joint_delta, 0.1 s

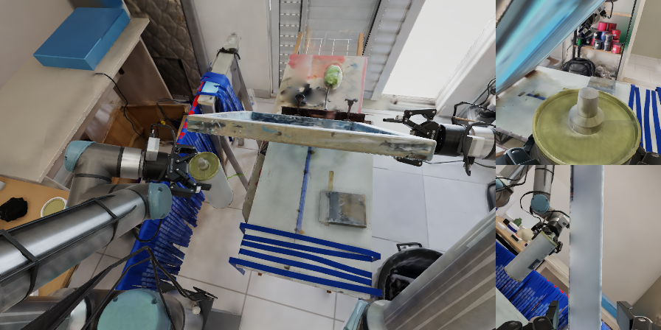R joints 61 -57 91 -30 -32 -49, 530 -161 219, -5 100 5, 71 0 70, 62. L joints 102 -94 145 -154 -149 255, 360 260 182, 29 -81 -50, -94 -34 0, 84. Camera 75 0 752, 48 24 -84, 25 -96 -13

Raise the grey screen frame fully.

R492505497500493500499 L460509523407511426459
